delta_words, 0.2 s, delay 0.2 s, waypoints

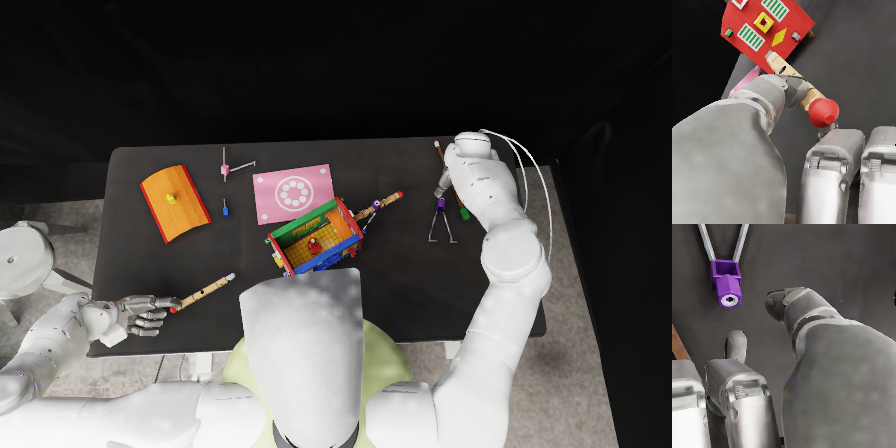R 302 1139 498, -15 90 -42, -53 -43 -73, 28, tips -42 -74 200, -38 -108 198, -20 -74 103, 1 -77 96, 20 -84 87. L -367 1135 188, 100 1 1, -1 100 0, 13, tips -41 82 195, -40 103 195, -20 74 102, 0 76 96, 18 82 86. Camera 1217, 1 94 33, 100 -1 0

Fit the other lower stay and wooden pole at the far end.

R right 4 down 6 away 2 ccw 1 tipright 3 open 1t500500500i500500500m500500500 L right 0 tipaway 0 close 13t500500500m500500500
